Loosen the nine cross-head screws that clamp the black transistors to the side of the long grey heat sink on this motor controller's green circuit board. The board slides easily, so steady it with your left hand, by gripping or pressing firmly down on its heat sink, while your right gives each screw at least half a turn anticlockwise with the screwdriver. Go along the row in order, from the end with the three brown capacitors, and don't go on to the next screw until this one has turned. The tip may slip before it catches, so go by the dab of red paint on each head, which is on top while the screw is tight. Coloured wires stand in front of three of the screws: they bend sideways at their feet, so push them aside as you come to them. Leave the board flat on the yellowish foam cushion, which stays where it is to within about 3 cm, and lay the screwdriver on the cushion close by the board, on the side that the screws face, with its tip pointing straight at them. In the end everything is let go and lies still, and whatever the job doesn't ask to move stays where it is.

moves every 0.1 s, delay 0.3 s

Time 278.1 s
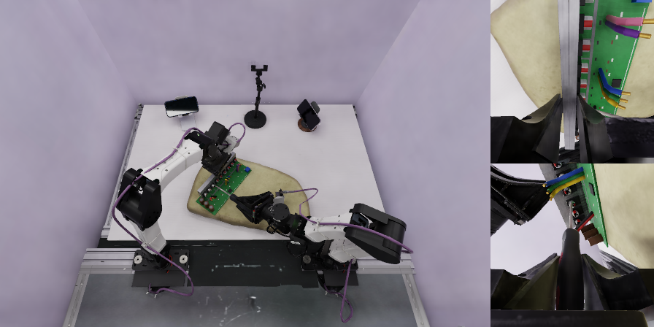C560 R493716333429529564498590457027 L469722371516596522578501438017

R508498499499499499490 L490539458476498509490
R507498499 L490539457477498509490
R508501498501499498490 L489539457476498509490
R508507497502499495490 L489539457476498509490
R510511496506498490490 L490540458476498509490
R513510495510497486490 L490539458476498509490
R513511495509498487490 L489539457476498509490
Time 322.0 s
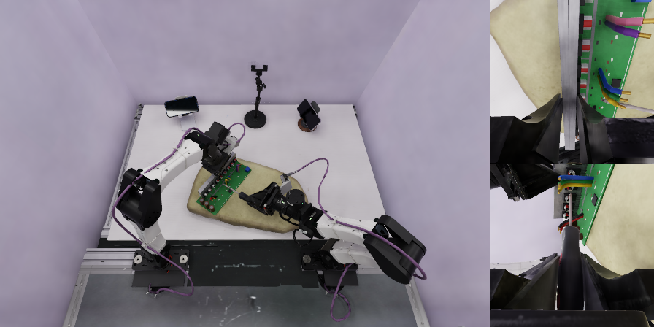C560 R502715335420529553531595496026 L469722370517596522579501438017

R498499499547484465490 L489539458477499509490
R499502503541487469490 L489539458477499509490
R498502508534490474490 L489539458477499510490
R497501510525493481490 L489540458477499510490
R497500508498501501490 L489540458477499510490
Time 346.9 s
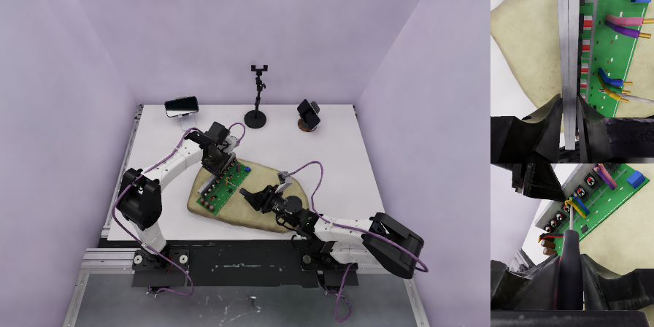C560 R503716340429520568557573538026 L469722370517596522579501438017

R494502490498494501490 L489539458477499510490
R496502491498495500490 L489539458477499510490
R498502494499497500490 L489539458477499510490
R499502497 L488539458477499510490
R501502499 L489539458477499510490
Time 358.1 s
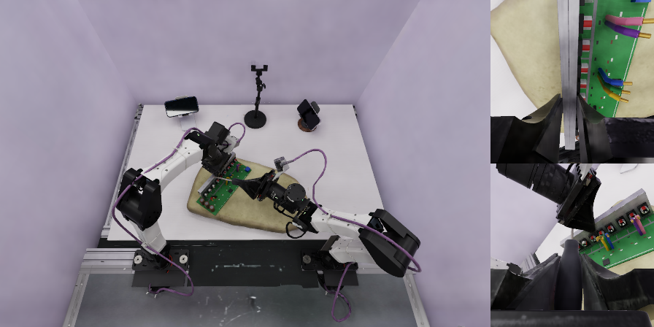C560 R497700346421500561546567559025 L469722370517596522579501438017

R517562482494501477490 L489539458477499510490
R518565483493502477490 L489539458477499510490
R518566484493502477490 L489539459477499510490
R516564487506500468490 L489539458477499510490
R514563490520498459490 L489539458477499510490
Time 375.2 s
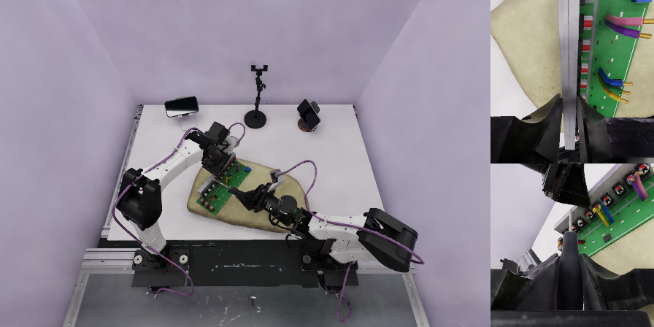C560 R495709338425511565551572547024 L469722370517596522579501438017

R514520500505500488490 L489539458477499509490
R512522502504499489490 L489539457477499509490
R511525503503499489490 L489539457477499509490
R511524505503499490490 L489540458477499509490
R509523504503498490490 L489540458476499510490
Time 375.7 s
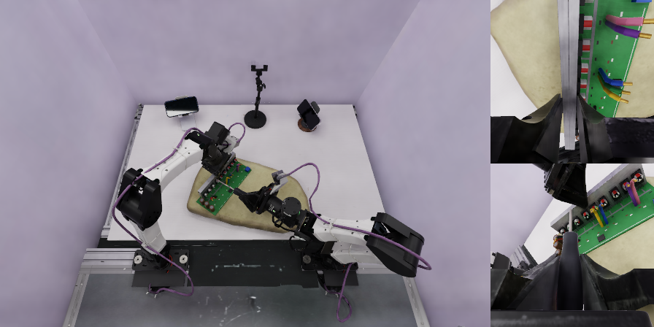C560 R498710338425511565556564553024 L469722370517596522579501438017

R508523504503498491490 L489540458476499510490
R507522503503498491490 L489540458477499510490
R507522503504497492490 L488539457477499509490
R507520502503497492490 L489539457477499509490
R506517500515494485490 L489540458477499509490
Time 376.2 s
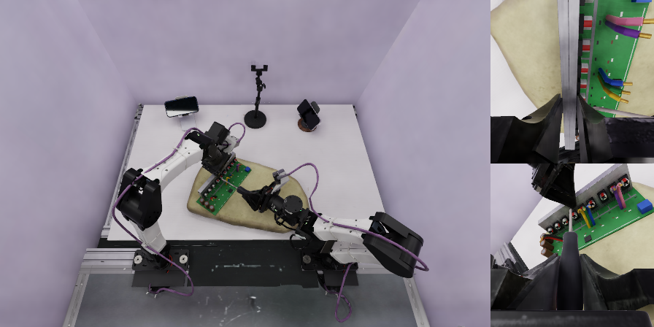C560 R501713341426513566560557556024 L469722370517596522579501438017

R504514498526491477490 L489540458476499510490
R501512495529490474490 L489540458476499510490
R499513493528490474490 L489540458477499510490
R499513493507496489490 L489539457477499509490
R500513494488502504490 L489539457477499509490
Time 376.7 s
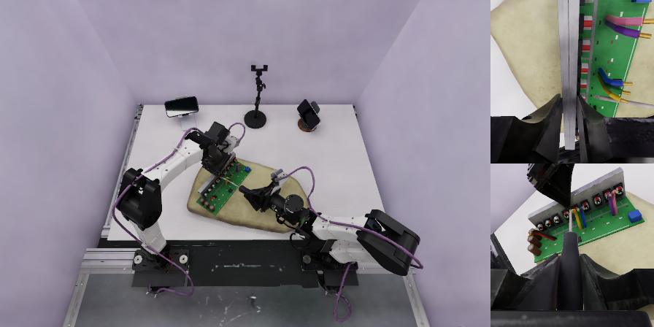C560 R503714343425511565564535568024 L469722370517596522579501438017

R501513497471507516490 L489539458477499509490
R502513497462510523490 L489540458476499510490
R503514499457512526490 L489540458476499510490
R504516500454513528490 L489540458477499510490
R505518504458513524490 L488539457477499509490
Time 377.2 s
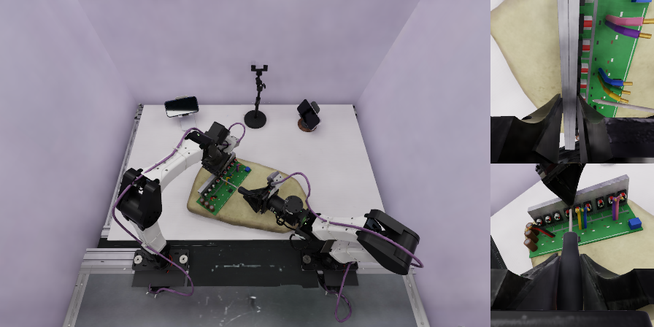C560 R501714341423511563561541567024 L469722370517596522579501438017

R504520506463511519490 L489539457477499509490
R504521505473508511490 L489539458477499509490
R503520505481506505490 L489540458476499510490
R501517505488504502490 L489540458476499510490
R500516506492503499490 L489540458477499510490
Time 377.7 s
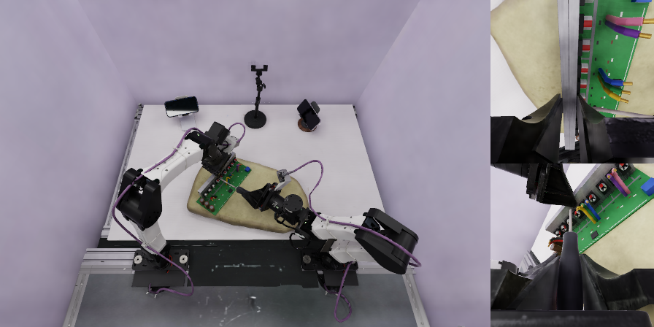C560 R500714341427515566548580535024 L469722370517596522579501438017

R500514506494503498490 L488539457477499510490
R499508506496502499490 L488539458477499509490
R498504506497502500490 L489539458477499509490
R498505507498502499490 L489540458477499510490
R498506506 L489540458477499510490
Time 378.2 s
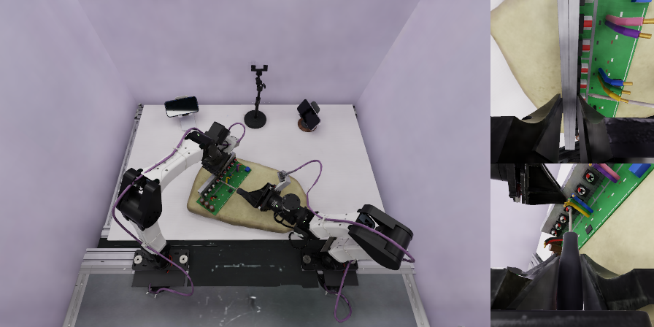C560 R500717341428519566547584528024 L469722370517596522579501438017

R498505506 L489540458476499510490
R497504507 L489539458477499509490
R497503507 L489539458477499509490
R497503507 L489539458477499509490
R497503506 L489540458476499510490
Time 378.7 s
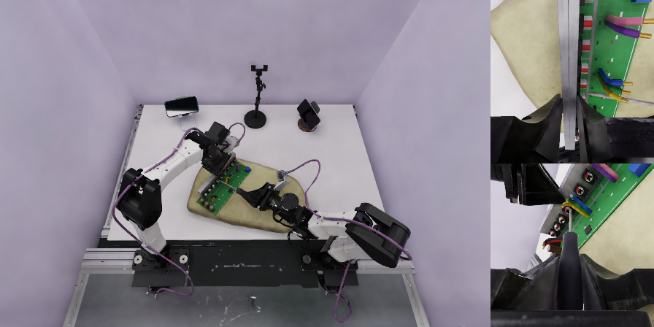C560 R499718342428520566548584527024 L469722370517596522579501438017

R497503506 L489540458476499510490
R497503506 L489539458477499509490
R497503506 L488539457477499509490
R497503506 L489539458477499509490
R496503507 L489540458476499510490
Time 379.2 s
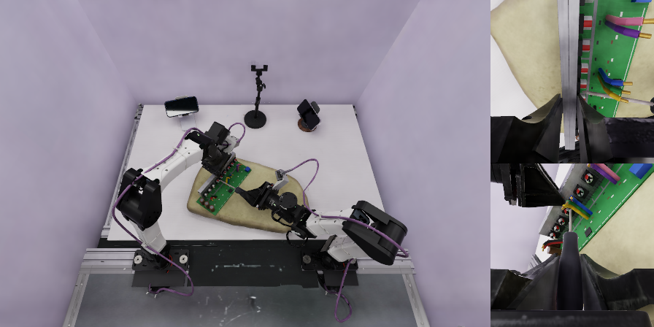C560 R498719343428520566548584527024 L469722370517596522579501438017

R496504507 L489540458476499510490
R500500500500500500490 L489539458477499509490
L488539457477499509490
R501500500 L489539457477499509490
R502500499 L489540458476499510490
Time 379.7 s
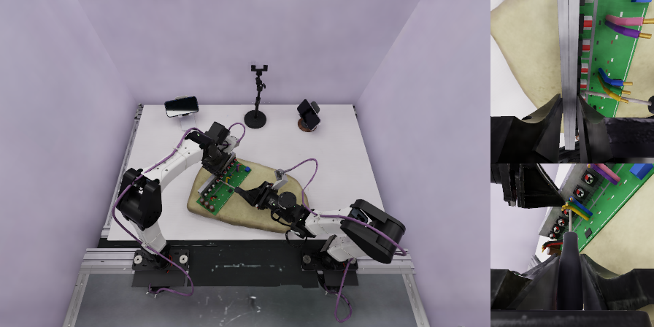C560 R498719343428520566548584527024 L469722370517596522579501438017

R503500499 L489540458476499510490
R503500499 L489540458477499509490
R505500497 L489539457477499509490
R508500496 L489539458477499509490
R508502496 L489540458476499510490
R510505495499499497490 L489540458477499510490
R511512494499499494490 L489539458477499509490
R512514493499499493490 L489539458477499509490
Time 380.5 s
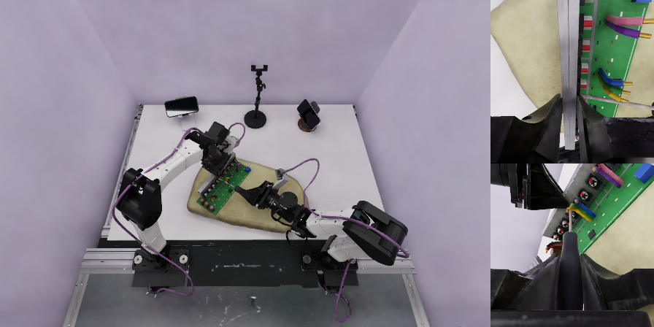C560 R498715343427516567545584529024 L469722370517596522579501438017

R513516493503498490490 L489539458477499509490
R514518493505498488490 L489540458476499510490
R513519494506498487490 L489540458477499510490
R509519492508497485490 L489540458476499510490
R504518491511496484490 L489539458477499509490
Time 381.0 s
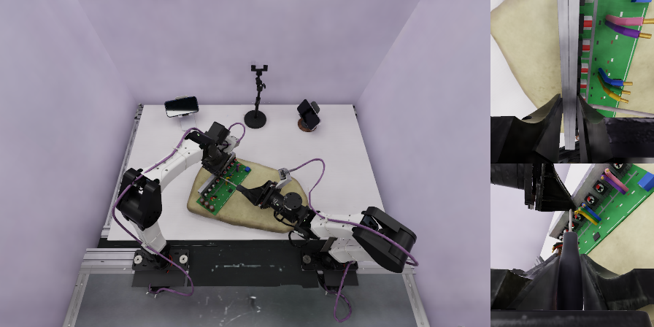C560 R501713342427514567547582533024 L469722370517596522579501438017

R502518490511496484490 L489538458477499509490
R502518491518494478490 L489539457477499509490
R503516493526493474490 L489539458477499509490
R505515496532491470490 L489540458476499510490
R505513497536490468490 L489540458476499510490
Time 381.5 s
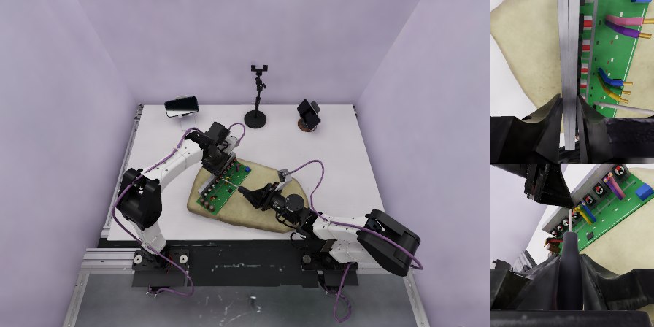C560 R501714340426513566554570547024 L469722370517596522579501438017

R503510496534491471490 L489540458477499510490
R499508493531491474490 L489539457477499509490
R499507493509497491490 L489539457477499509490
R501507496489503505490 L489539458477499509490
R503507500472509517490 L489540458477499510490
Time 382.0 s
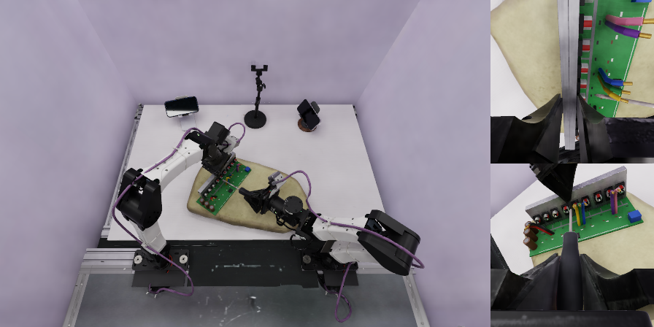C560 R502716340423513563563528572024 L469722370517596522579501438017

R504508500463512524490 L489540458476499510490
R504509500458513527490 L489540458476499510490
R506510502455515528490 L489540458477499510490
R505513504459514524490 L488539457477499509490
R504515506464512520490 L489539457477499509490
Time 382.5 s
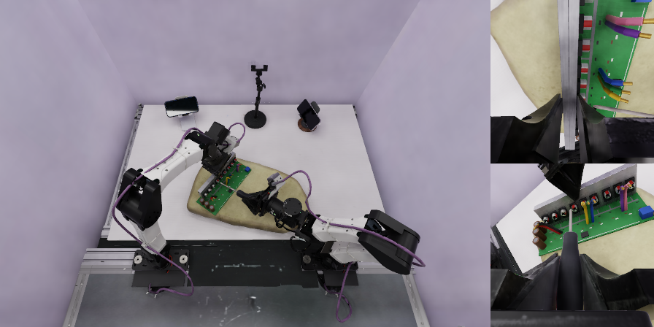C560 R500715338423513563559552562024 L469722370517596522579501438017

R504514506474509513490 L489539458477499509490
R503516507482506507490 L489540458476499510490
R501515506489504502490 L489540458476499510490
R500514506493503500490 L489540458477499510490
R498510505495502499490 L489539457477499509490
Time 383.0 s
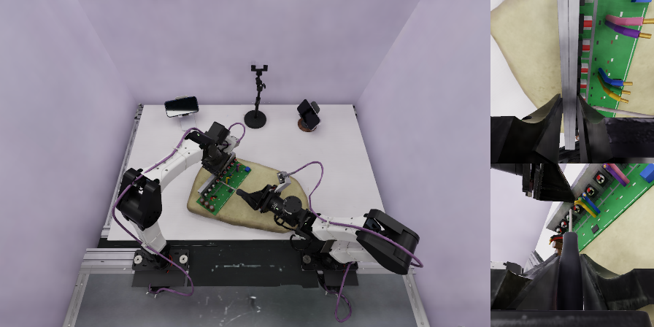C560 R500715339427517566547582531024 L469722370517596522579501438017

R498506505497501500490 L489539457477499509490
R497503506 L489539458477499509490
R497503506 L489540458476499510490
R496503505 L489540458476499510490
R496503505 L489540458477499510490
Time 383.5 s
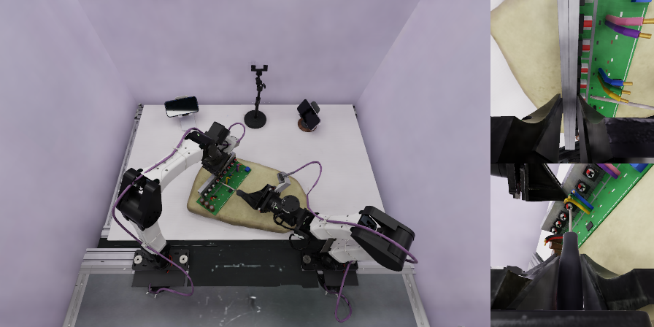C560 R500718340428520567548584527024 L469722370517596522579501438017

R496503505 L489539457477499509490
R496503505 L489539458477499509490
R496502505 L489539458477499509490
R496503505 L489540458476499510490
R496503505 L489539458477499510490
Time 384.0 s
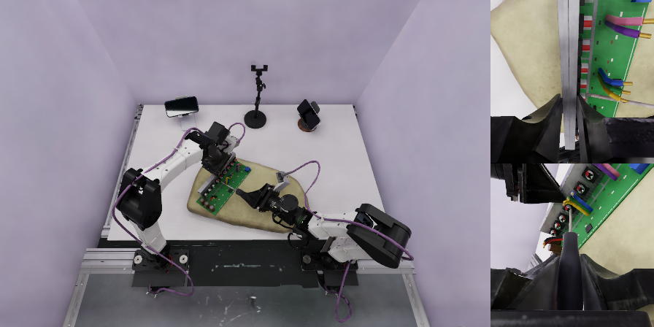C560 R499718341428520567548584527024 L469722370517596522579501438017

R500500500500500500490 L489540458477499510490
L489539457477499509490
R501500499 L489539458477499509490
L489540458477499509490
R502500498 L489540458476499510490
R502500498 L489540458476499510490
R505500498 L489540458477499510490
R508500497499498500490 L489539457477499509490
R508501497 L489539457477499509490
R509505496500498497490 L489539458477499509490
R508513493500498494490 L489540458476499510490
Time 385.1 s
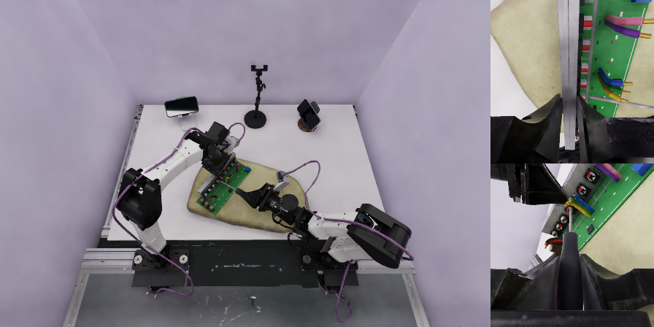C560 R499716341428518567547584528024 L469722370517596522579501438017

R509517491504497489490 L489540458476499510490
R511518491507496486490 L489540458477499510490
R507517490512495482490 L489539457477499509490
R503517490515495480490 L489539457477499509490
R501519491511496482490 L489539458477499509490
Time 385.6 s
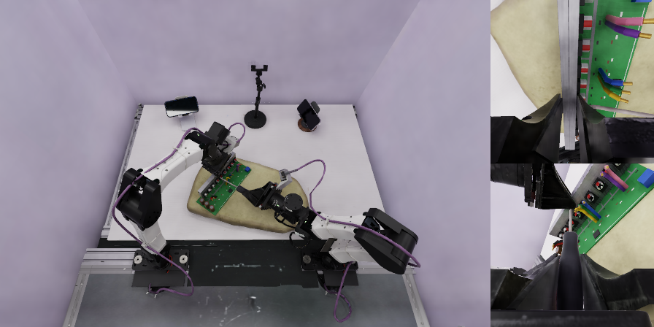C560 R501713341427514567547582534024 L469722370517596522579501438017

R502519492518494478490 L489540458476499510490
R504516496525493475490 L489540458476499510490
R504514498532491471490 L489540458477499510490
R503512497536490469490 L489539457477499509490
R500510494534489471490 L489539457477499509490
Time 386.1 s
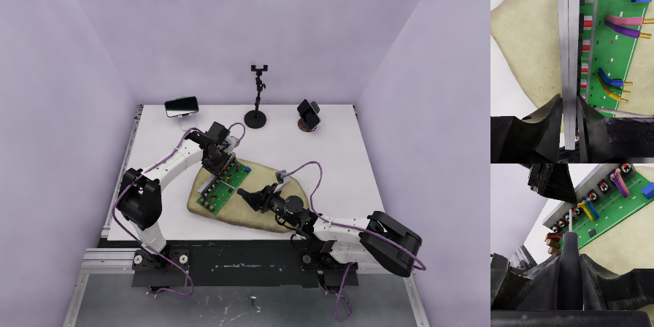C560 R501714339425514565557564552024 L469722370517596522579501438017

R497507492530490474490 L489539458477499509490
R498506494509496491490 L489540458476499510490
R500505497489503506490 L489540458476499510490
R501505499473508517490 L489540458477499510490
R502506500463511524490 L489539457477499509490
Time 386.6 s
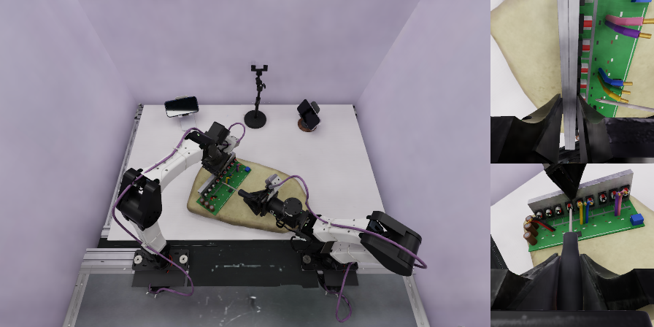C560 R502716339422514561562523575024 L469722370517596522579501438017

R503507500458513527490 L489539457477499509490
R504508502455515529490 L489539458477499509490
R504511505459514525490 L489540458476499510490
R503513507464512520490 L489540458476499510490
R504515507474509512490 L489540458477499510490
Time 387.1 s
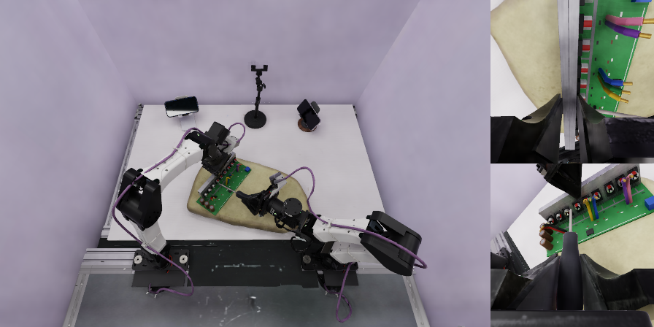C560 R500714337424514563556562555024 L469722370517596522579501438017

R502517507482506506490 L489539457477499509490
R500515506489504502490 L489539457477499509490
R499514506493503499490 L489539458477499509490
R498509506496502499490 L489540458476499510490
R498504506497502500490 L489540458476499510490
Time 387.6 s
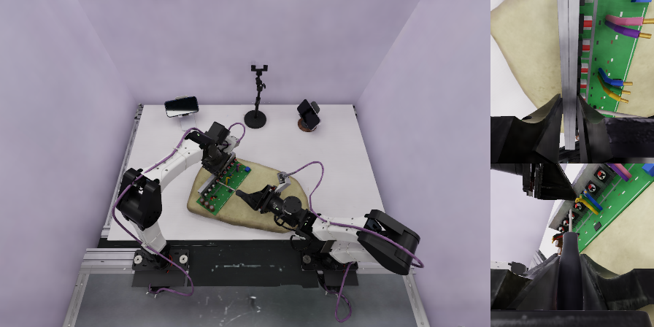C560 R500716338426518565547584529024 L469722370517596522579501438017

R497502507 L489540458477499510490
R497503507 L488539457477499509490
R497504507 L489539457477499509490
R497504506 L489539458477499510490
R497503506 L489540458476499510490
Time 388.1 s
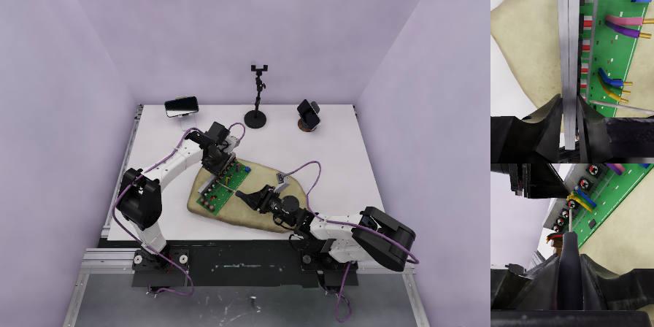C560 R499717339427520565547584527024 L469722370517596522579501438017

R497502506 L489540458477499510490
R497502506 L489540458477499510490
R497503506 L489539458477499509490
R497503506 L489539458477499509490
R496503506 L489539458477499509490
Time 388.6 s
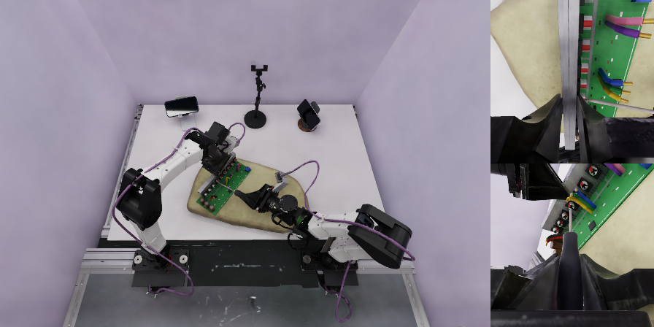C560 R498718340427520565547584527024 L469722370517596522579501438017

R500500500500500500490 L489539458477499509490
L489540458476499510490
R501500500 L489540458476499510490
R502500499 L489540458477499510490
R502500499 L489539457477499510490
R502500499 L489539457477499509490
R502501499 L489539458477499509490
R502502499 L489539458477499509490
R502502499 L489540458477499510490
R502502499 L489540458476499510490
R502503499 L489540458476499510490
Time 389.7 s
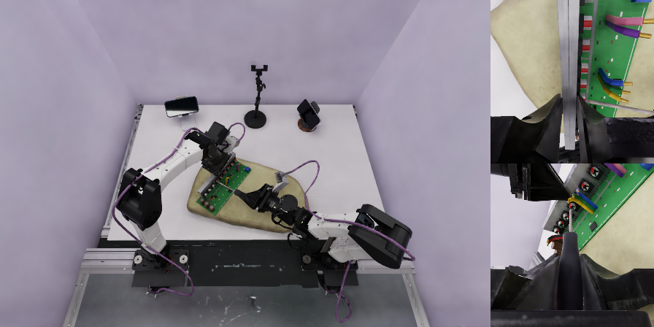C560 R498717340427520565547584527024 L469722370517596522579501438017

R502505499 L489539458477499509490
R502506499 L489539457477499509490
R502506499 L489539457477499509490
R501504500 L489540458476499510490
R501503500 L489540458476499510490
R500503500 L489540458477499510490
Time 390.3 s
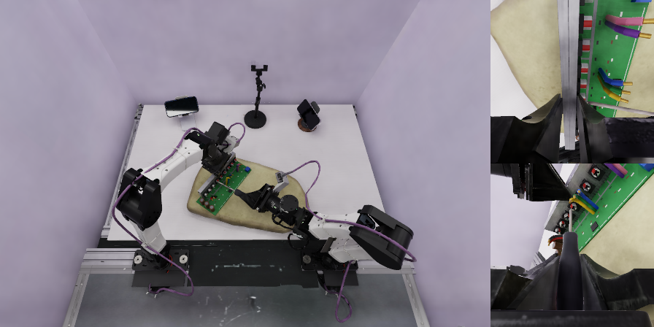C560 R498717339427519565547584527024 L469722370517596522579501438017

R500502500 L489539457477499510490
R503501499 L489539457477499509490
R505500497 L489539458477499509490
R505500497 L489539458477499509490
R505499497501499498490 L489540458477499510490
R504499497503499497490 L489540458476499510490
R506500497507498493490 L489540458476499510490
R507500496511497490490 L489539458477499510490
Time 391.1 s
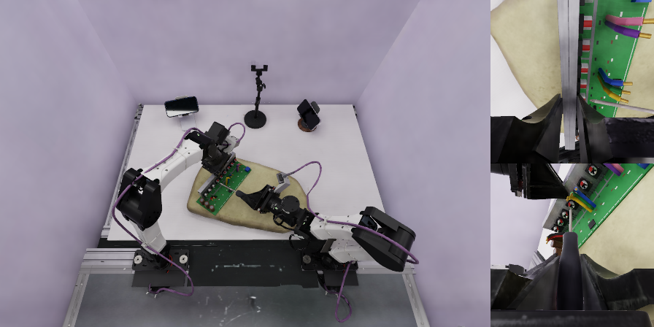C560 R500717339427520566547584527024 L469722370517596522579501438017

R506501498517495486490 L489539457477499510490
R505503501520494484490 L489539457477499509490
R503505501527492478490 L489539458477499510490
R501503500533490474490 L489539458477499509490
R499500499538488472490 L489540458477499510490
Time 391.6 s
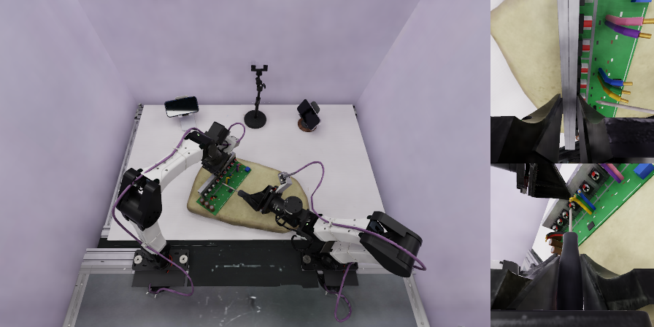C560 R502716338427518566553576538024 L469722370517596522579501438017

R498498499541486471490 L489539458477499510490
R495495496538486474490 L489540458477499510490
R491493493535487477490 L489539458477499510490
R491492494513494493490 L489539458477499509490
R493492497493502508490 L489539458477499509490
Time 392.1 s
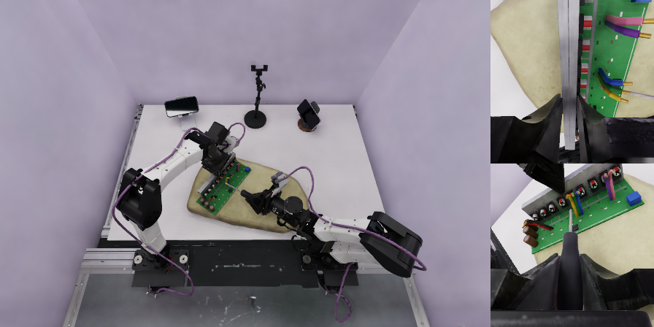C560 R504719340425518564565537566024 L469722370517596522579501438017

R496491501477508521490 L489539458477499510490
R497492502467512527490 L489540458476499510490
R498493503462514531490 L489540458476499510490
R499495504459515532490 L489540458477499510490
R499498507463514528490 L489539457477499510490
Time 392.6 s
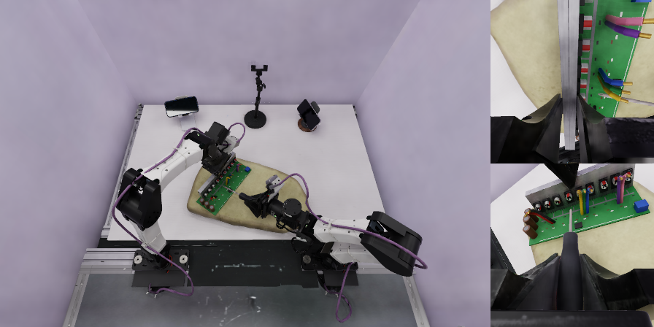C560 R502719337423518561563542566024 L469722370517596522579501438017

R499501508468512523490 L489539457477499509490
R499503508478508515490 L489539458477499509490
R497502508486506509490 L489539458477499509490
R496500507493503505490 L489540458477499510490
R494498506497502503490 L489540458476499510490
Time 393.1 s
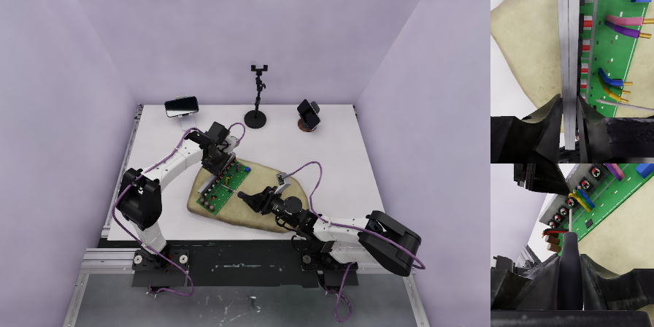C560 R501718338427521565551580531024 L469722370517596522579501438017

R493496507 L489540458476499510490
R492493507 L489539458477499510490
R492489508502501503490 L489539457477499509490
R491487508503501504490 L488539457477499510490
R490485508503501504490 L489539458477499510490
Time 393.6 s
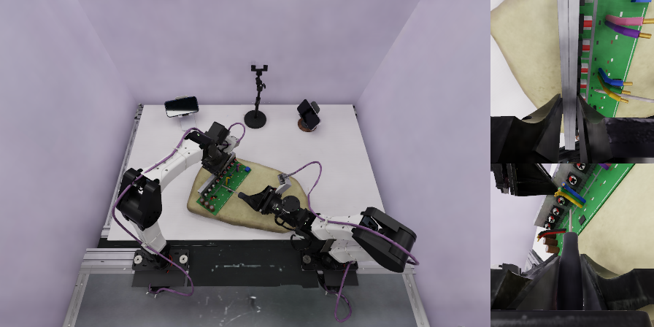C560 R501721339428525565550583523024 L469722370517596522579501438017

R490486508503501504490 L489540458477499510490
R490486508503501504490 L489539458477499510490
R490486508503501504490 L489539458477499509490
R490487508503500503490 L489539458477499510490
R490486508503500503490 L489539458477499510490
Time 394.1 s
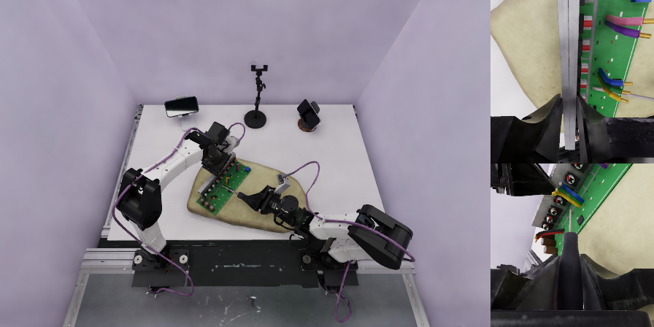C560 R501722339428525565550583523024 L469722370517596522579501438017

R490486508503500503490 L489540458477499510490
R490487508503501503490 L489539458477499510490
R491489508503501503490 L489539458477499510490
R490489508503501503490 L489539458477499510490
R490488508503501504490 L489539458477499510490
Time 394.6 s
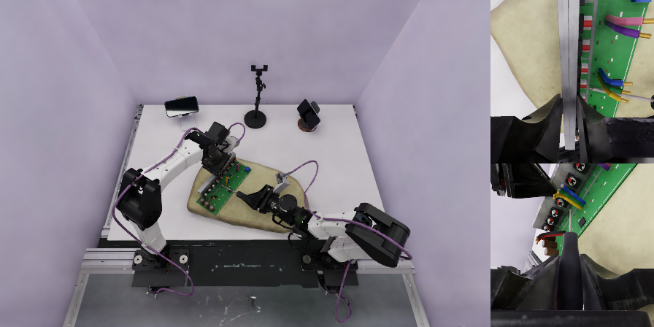C560 R500721340428525565550583523024 L469722370517596522579501438017

R489486509503500504490 L489539458477499510490
R489486509503500504490 L489540458477499510490
R488486510503500504490 L489540458477499510490
R487488510503501504490 L489539458477499510490
R486489510503501503490 L489539458477499509490
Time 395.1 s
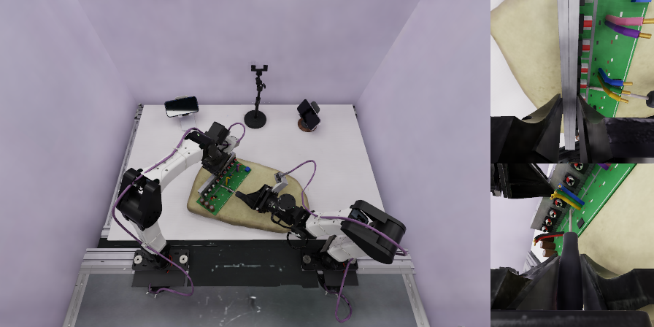C560 R499722341428525565550583523024 L469722370517596522579501438017

R486489511503500503490 L489539458477499509490
R488487509503500504490 L489539458477499510490
R490486508503501504490 L489540458476499510490
R492487506503500504490 L489540458477499510490
R492486506503500504490 L489539458477499510490
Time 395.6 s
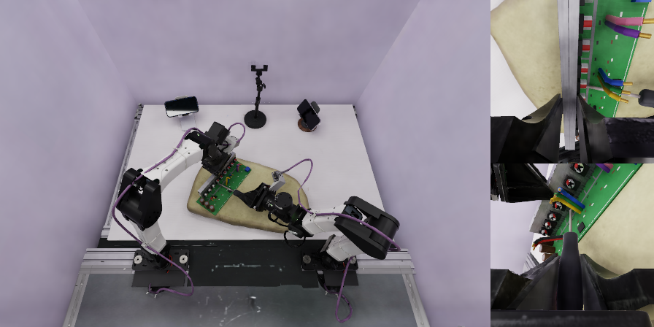C560 R496723343428526565551583523024 L469722370517596522579501438017

R492486506503500504490 L489539457477499509490
R492487505503500503490 L489539458477499509490
R493487505503500503490 L489539458477499510490
R500500500500500500490 L489540458476499510490
L489540458476499510490
L489539458477499509490
L488539457477499509490
R502501499501500502490 L489539457477499510490
R504503498502499503490 L489540458477499510490
R506504497503499504490 L489540458476499510490
R506503497503499504490 L489539458477499509490
R508501495503499502490 L489539458477499509490
R509499494503499501490 L489539458477499509490
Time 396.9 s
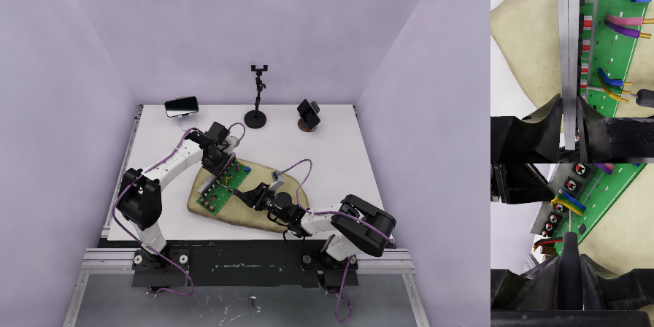C560 R496723343428523565549584524024 L469722370517596522579501438017

R511499493503499499490 L489540458477499510490
R511499492503499498490 L489540458476499510490
R510495492505498497490 L489539458477499510490
R509495492506498496490 L489539458477499509490
R509498492506498494490 L488539458477499510490
